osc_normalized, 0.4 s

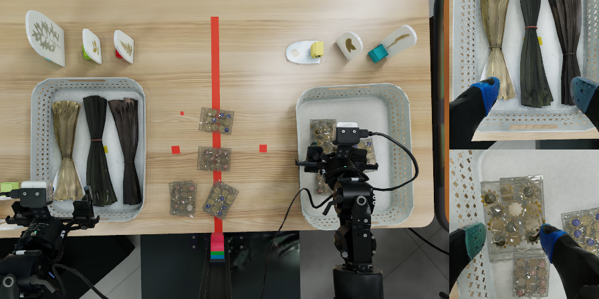R 303 -259 81, 48 -6 -88, -7 -100 3, 51. L 226 295 153, 57 -2 -82, -2 -100 1, 70. Camera 302 -13 855, 0 -1 -100, -3 -100 1

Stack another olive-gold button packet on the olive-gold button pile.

[0.045, -0.054, -0.109, -0.002, 0.001, -0.001, 0.78, 0.000, 0.000, 0.000, 0.000, 0.000, 0.000, -0.47]
